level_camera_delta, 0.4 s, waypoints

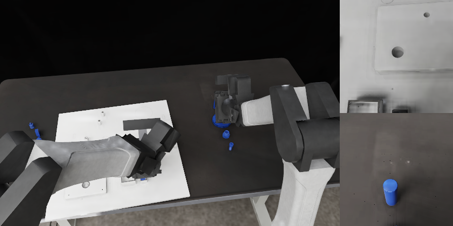R 174 680 617, -10 62 77, 99 1 12, 30. L -82 671 405, -19 76 63, 98 9 18, 11. Camera 707, 0 73 68, 100 1 0

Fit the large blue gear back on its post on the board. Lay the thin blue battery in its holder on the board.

R500500500500500500470 L498509501498500502489
